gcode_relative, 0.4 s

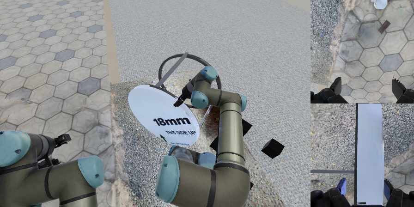R 377 -339 577, 37 19 -91, -41 91 2, 67. L 372 318 727, 48 2 -88, 0 100 2, 88. Camera -69 118 1321, 53 -34 -77, -54 -84 0

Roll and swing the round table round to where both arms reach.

T1 G91 G1 X2.0 Y2.4 Z-2.2 A-0.1 B-0.3 C-0.3 S66.7
